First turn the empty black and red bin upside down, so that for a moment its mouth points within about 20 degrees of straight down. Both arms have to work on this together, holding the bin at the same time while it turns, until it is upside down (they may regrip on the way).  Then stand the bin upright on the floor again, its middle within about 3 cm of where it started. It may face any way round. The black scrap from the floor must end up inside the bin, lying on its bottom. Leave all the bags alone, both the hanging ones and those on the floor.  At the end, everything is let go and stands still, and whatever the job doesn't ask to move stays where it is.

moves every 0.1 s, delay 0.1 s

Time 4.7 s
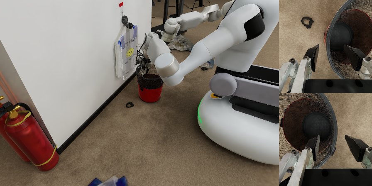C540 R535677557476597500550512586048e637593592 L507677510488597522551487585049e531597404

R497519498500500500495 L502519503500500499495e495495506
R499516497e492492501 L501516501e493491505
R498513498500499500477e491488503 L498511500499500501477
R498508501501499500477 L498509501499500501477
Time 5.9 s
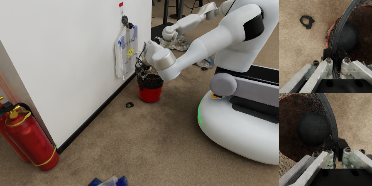C540 R533689558476597501551512586006e631589592 L505689511488597521550488586007e528593408

R499500498500499500495e497495501 L502500501500501499495
R499500499500499500495 L502500502501500500495
L502500502
L503500501
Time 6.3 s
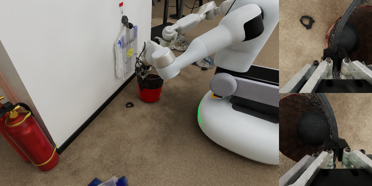C540 R533689558476597501550512586006e630588592 L505689511488597521550488586007e527592408

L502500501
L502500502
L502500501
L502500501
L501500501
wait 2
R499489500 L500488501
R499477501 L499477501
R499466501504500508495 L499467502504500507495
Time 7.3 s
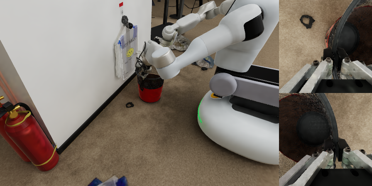C540 R534687557477597501550511586006e631587593 L506687510488597521550488586007e527591406

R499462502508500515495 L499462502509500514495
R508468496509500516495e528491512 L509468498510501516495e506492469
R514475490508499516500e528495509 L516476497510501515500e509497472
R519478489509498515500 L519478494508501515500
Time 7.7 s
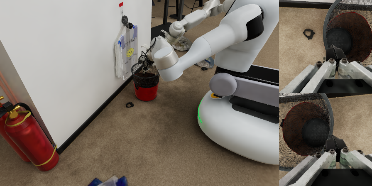C540 R533673558457590512549512586000e639583597 L506673511469589533552487584000e529588397

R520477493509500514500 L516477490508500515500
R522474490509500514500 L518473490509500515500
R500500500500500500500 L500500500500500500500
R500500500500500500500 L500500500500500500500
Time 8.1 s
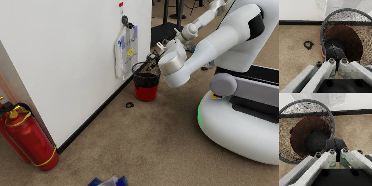C540 R538665555442579520546511588000e648583598 L513665510455579543556487582000e532588389

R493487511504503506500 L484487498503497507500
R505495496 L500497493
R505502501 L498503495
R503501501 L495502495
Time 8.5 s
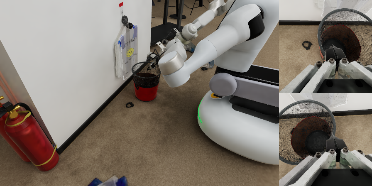C540 R536663556440577522546511588000e647583598 L512663511453576545556487582000e532588389

R503501501 L496502495
R502500501 L495502495
R502500501 L496501497
L497501498
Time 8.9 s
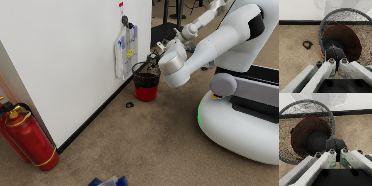C540 R537663556440577523547511588000e647583598 L511663510453576544556487582000e532588389

L498500499
hold
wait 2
R498502502498499495540 L495501500497500496540
R495503504495499491540 L490503499494500491540
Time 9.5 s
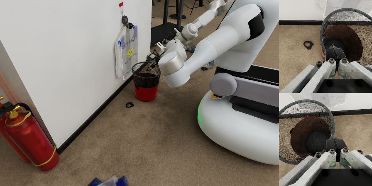C540 R538664556442578522547510588004e647583599 L511664509454578542555488582004e532587389

R485500510493500490540 L480500502493499490540
R483501510493500488540 L477502503492499488540
R482502511493501488530 L478503503492499488530
R483503509493500488518 L477504501492499488518
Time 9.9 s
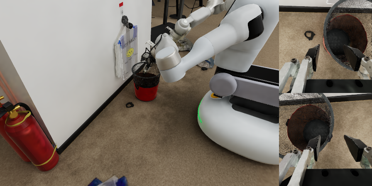C540 R536667558458590512548511587057e642580598 L507667509470590532553488584058e529585395

R485505509493500487506 L481506501492499488506
R487506508492501487500 L482507502491499488500
R485516507495501493489 L485518505495499493489
R483526506499501498488 L484526507498499498489
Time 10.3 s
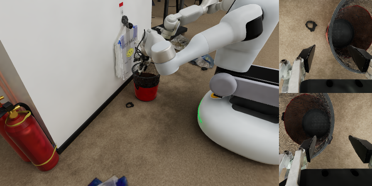C540 R532671560475597501550512586067e632579596 L502671509487597521551488585068e525584404

R492524501500500499492e485501494 L494525502498500499492e497499512
R495522499500499499475e487498496 L498522503499500500475e496496510
R493518503501499500477 L495519503500500501476
R492518502501500500484 L496519503500500500484
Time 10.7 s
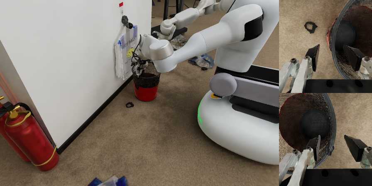C540 R529680560477597500550512586046e627580594 L499680511488597520550488586047e524584409

R495516500501500500495 L498517502
R496513500e491497497 L499513502e497496508
R496510500500500500479e491494498 L500510502499500500478e496493508
R496507501500500500479 L498507502499501501478
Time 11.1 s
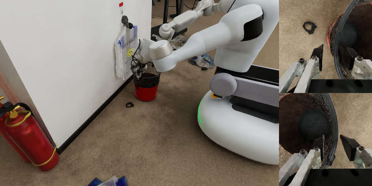C540 R528686560477597501550512586033e625581592 L498686512488597520550488586034e524585412

R495506500500500501485 L498507503500501501485
R496507500 L498507502
R497508500e491495498 L499508502e497494506
R497506500e491492498 L500507501e496491506
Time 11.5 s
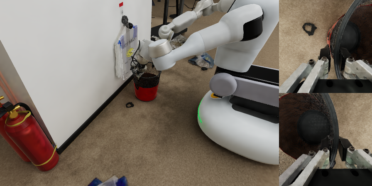C540 R527689560476597500551512585015e623581592 L498689513488597520550489586016e523585414

R497501501501499500485 L499502500500500500485
R496499501501499500485 L499500501500500500485
R498499502501500500492 L497500499500500501492
R498499503500500500492 L496500499500500501495
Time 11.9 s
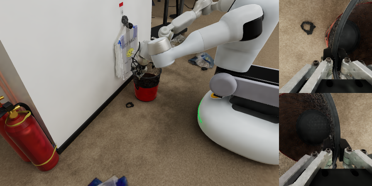C540 R526690560476597500550512586008e621579591 L498690514489597520550488586006e522583415

R498499503500500500492 L497499499500500501495e498495502
R498499503 L497499499500500501495e498495502
R499499502 L497499499
R499499503 L498499499
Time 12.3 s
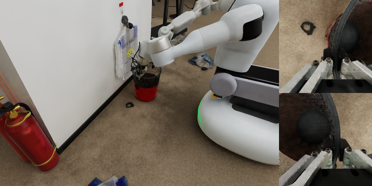C540 R526690560477597500550512586009e621579591 L498690514489597520550488586006e522582415

R499499503 L498499499
R499499503 L497499499
R499499503 L497499499
R498488503 L497489498
R498476503 L497479497
R504467500505500508492 L503470494503500508495
R512464497509500515492 L511467491507500515495
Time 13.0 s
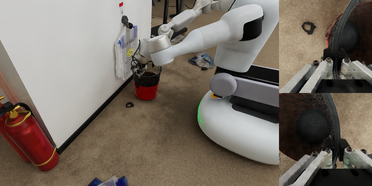C540 R526684559475597501550512586008e623577593 L498685513486597521550488586006e522580413

R524471492509499516492 L524473487508501515495
R528477491509499515492 L529479485508501515496
R528479491510500515491 L529480485508501515496
R527478491510500515491 L527479486508501515496
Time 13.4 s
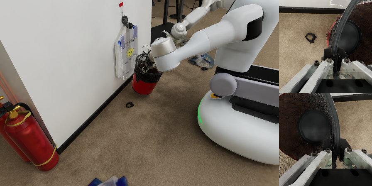C540 R532672556452587514547512587009e635575598 L504672510463587534552489584005e525578399

R527475492510500515491 L527475487508501514496
R528473492509500514491 L529474486508501514496
R528470492509500514491 L529471485508500514496
R529468492509500515491 L530469485508500514496e513511482
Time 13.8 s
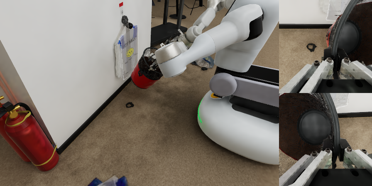C540 R541660552433570525544510589009e644576600 L512660506444570545555491583005e528579390

R526467493510500515491e520511500 L527467487508500514496e513513484
R524466494509501514491e519515498 L525467488509500514496
R518464498509501514491 L517465491509500514496
R513464501509501514491 L512464494508500514496
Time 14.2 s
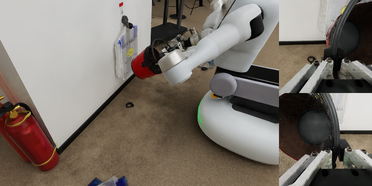C540 R548645549420551532542508590009e650579600 L520646503431550552557492582006e532583386

R509463503509501515491 L508463496508500514495
R508466503509501515491e523520494 L508466496508500514495e516520489
R510468502510501515491e528525492 L510469495508500515495e521525485
R512469501509502515491 L511470493508499514495
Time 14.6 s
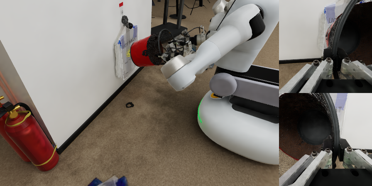C540 R551627548410523537539505592009e656585598 L524627502422522559559495581006e536588383

R511468501509502515491 L510469494508499514495
R510465501509502516492e527521489 L509466494509500515495e519517488
R509461501509502515492e527517490 L507463495509500515495e521515485
R507457501509501515492 L505459494508499515495
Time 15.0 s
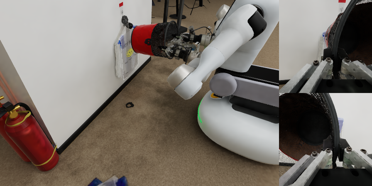C540 R555611546408496539539502592008e664593595 L528611500420496560560497580007e542595379

R508453501510501516492 L506454494509499516494
R509451500510501517492e518509493 L507453494509499516494e516509489
R512453499510502516492e520511491 L509454492509499516494e520511487
R514454497510502516492 L511455490509499515494
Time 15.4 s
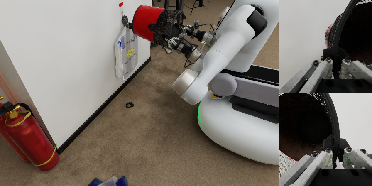C540 R558592545412469537539499592008e670596593 L531591498424469557560501580007e548598376

R515455496509501516492 L512456490509499515494
R515453496509501517492e514508492 L513455490509499516494e514507492
R512452498510501518492e515510491 L510454492510499516494e517509492
R509454500509502517492 L506457493509499516494
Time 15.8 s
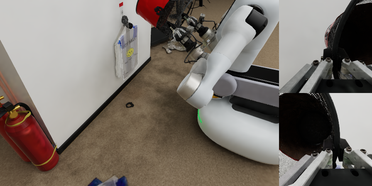C540 R564573541422445531540495592008e674598591 L537572494434445551559504580007e552601373

R506454501510502517492 L503457495510499516494
R505452501510501518492e501508494 L502455496510499517494e506509502
R505453501510501518493e503513491 L502456496510499517494e510513503
R507458501509502518493 L503460494510499516494
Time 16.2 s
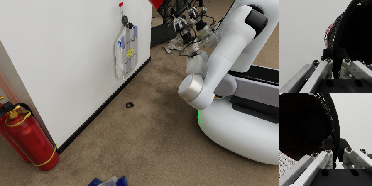C540 R566555540438425522541492591008e675601589 L540554493450424542558506581007e553604374

R509461499509502518493 L505463493510499516494
R510462498510501518493e492511494 L507464493510499517494e502512511
R511465498510501518493e493515491 L508467492511499517494e506517513
R511470498509502517493 L507472492510499516494
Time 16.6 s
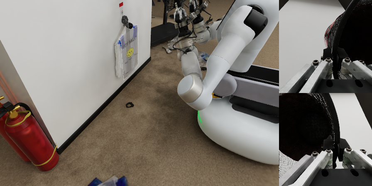C540 R570540538458410510543490590008e672604587 L543539491470410531557509582007e553607378

R509473498509501517493 L506475493510499516494
R510473498509501518493e481513492 L507475493511499517494e496512520
R508477499509501518493e480516489 L505479494510499516494e498514523
R507481500509502517493 L503482494510499516494
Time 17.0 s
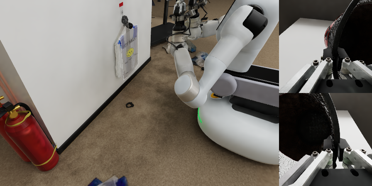C540 R574530536481402497546488588007e666608585 L547530488493402517554510583007e552612386

R504487501507502514493 L501487496508499513494
R502490503505501511493 L499490497506499509494
R500494503502501506493e491507494 L498495497504499504494
R501496503e498506495 L498497497e502504505
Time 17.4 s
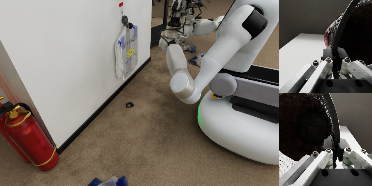C540 R575526535498401488548488587007e658610583 L549526488509401508552512585007e549614393

R502498503 L498498498
R501498502 L498498497
R501498502 L498498497
R501499502 L498498497
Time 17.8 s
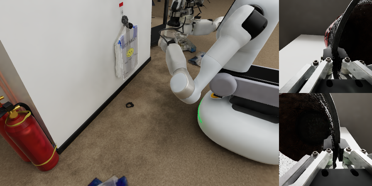C540 R575525535498401487548488587007e658612582 L549525488510401507552511585007e550615393

R501499502 L498498497
R501498502 L498498497
R500501503498501497493 L497501498499500496494
R499504504496501493493 L496503499497500493494
R498510505492500488493 L495509500493500487494
R496514506490500485493e531506492 L493513501491500484494
R496519506489500484493e534507490 L493518501491500483494
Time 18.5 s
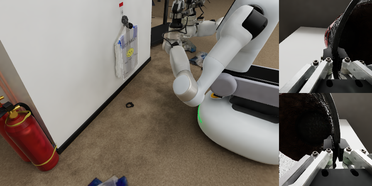C540 R573528536485401495547488587007e664612582 L547528489497401515553511584007e553614388

R496521507489500484493 L492521502491500482494e524504478
R494525508489500483493 L490525503491500482494e526505479
R494527507490500483493 L490527503491500482494
R494530508489500483493e530502489 L490530503491500483494
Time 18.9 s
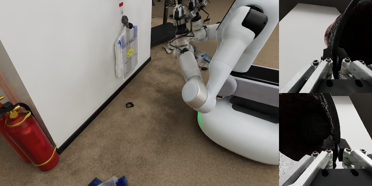C540 R569538538461408509545490589007e675613579 L543538491473408529556509583007e561615379

R494533507489500484493e529503487 L490532503491500483494
R498520506493500491493 L494519501494500490494e516501488
R501519504494500492493 L497520499495500490494e518501489
R500527504493501488493 L495528499494499487494
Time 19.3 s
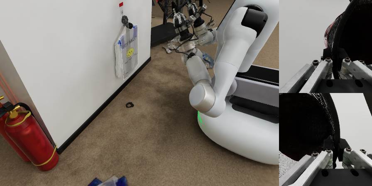C540 R566550540444419519543492590007e684613576 L540549493456419539558508581007e567614373

R500524503493501490493 L495525499495499489494
R501524503493500491493e517500491 L496524499495500490494
R499530504492500489493e520499490 L495530499494500487494
R499528504493501489493 L496529499494499488494e518499489
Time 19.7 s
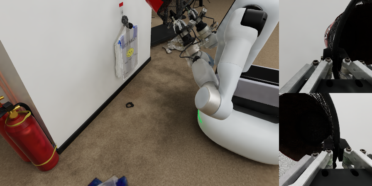C540 R565562541432431526541493591007e691612574 L539561494444431546559506581007e572613369

R499527505494501490493 L495527500494499489494e518500491
R497530506493501489493 L492530501494499488494
R496528505493501490493 L492529501494499489494
R494527507493500490493 L490528502494499489494
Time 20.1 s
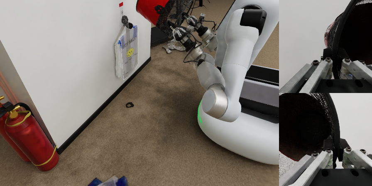C540 R563575542422447532541495591007e695612572 L536574495433447552560504580007e577612366

R491529508493500489493 L488530503494499489494
R492527508494501490493e506501495 L488528503495499490494
R493529508494501490493e506502494 L489529503494499490494
R493531508493501489493 L489532503493499489494
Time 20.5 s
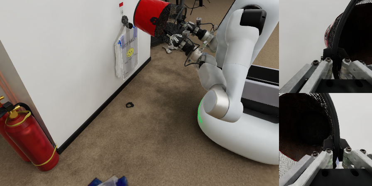C540 R560586544415461536540497592007e697611571 L533586497427461556560501580007e578612365

R493530508494501490493 L490531502494499489494e508501498
R495529506494501490493 L492529501494499490494e510502498
R496530506494501490493 L492531501494499489494
R497529505494501490493 L493530500494499490494
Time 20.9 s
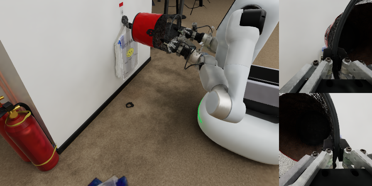C540 R557603546410483539539500592007e698611570 L529603499421483559560499580007e580612364

R497529505494501490493 L493530500494499489494
R496530506493501489493 L492531501493499488494
R496522505494501491493e503504494 L493523500494499491494
R495520506494501490493e501505493 L492522501494499490494
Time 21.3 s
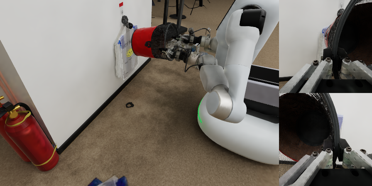C540 R555618547408503540540502592007e699612569 L528618500420503560560497580007e581612364

R494526507492501487493 L490527502493499487494e504507505
R495514506495501492493 L491515501495499492494e505506504
R494513506495501493493 L490514500495499492494
R493524506493501488493 L490525500493499487494
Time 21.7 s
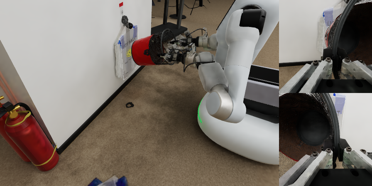C540 R554629548410522538540504591008e698614567 L526629501422523559560495580007e582614366

R494513506496501492493 L491515500495499492494
R493512506496501493493 L490513500496499494494
R494524506493501489493 L491526500493499489494
R494519506495501492493 L491520500494499492494
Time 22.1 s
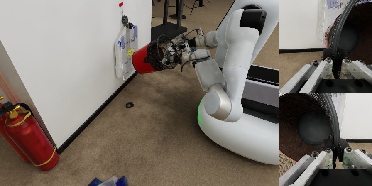C540 R552640548416541535541506591008e694616566 L525640501428541556559493581007e581616369

R489516509496502493492e486512494 L486517503495499492494e500513515
R486523511494501489493 L482526505493499489494e495515520
R485518511495501491493 L482521505495498491494
R482515512495502492493 L479517506495498492494
